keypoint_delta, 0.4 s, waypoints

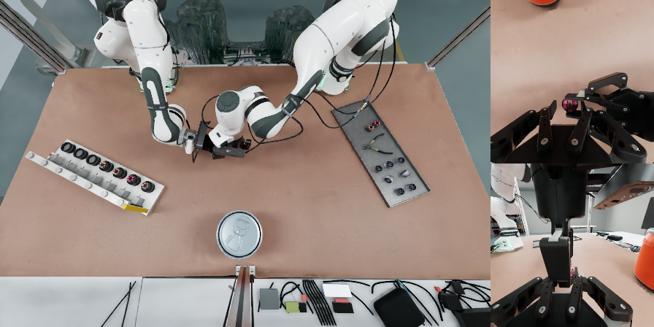R -66 805 356, 96 23 -15, -16 0 -99, 36. L -58 807 358, 0 100 1, -99 -1 17, 58. Camera 943, -2 94 33, 100 2 0

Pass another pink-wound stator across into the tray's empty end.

R500500500494500465506500535 L497502499496500499505499498
